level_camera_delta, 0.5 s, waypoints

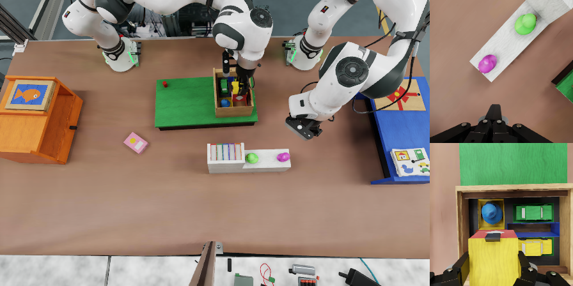R 95 817 529, -10 100 0, -5 0 100, 62. L 300 756 304, 0 100 0, -71 0 70, 0. Camera 1049, -1 95 32, 100 1 0

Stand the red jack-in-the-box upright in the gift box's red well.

R507529492499500500460 L500500500500500500500
